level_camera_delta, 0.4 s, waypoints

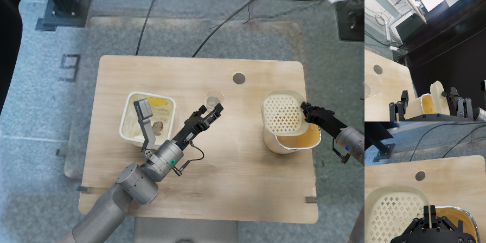R 354 685 241, -34 56 75, 93 34 17, 3. L 70 623 208, 65 13 75, 45 -86 -24, 70. Camera 890, 0 96 27, 100 0 0

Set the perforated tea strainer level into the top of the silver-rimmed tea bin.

R536502488492501482497 L453490488500500500501
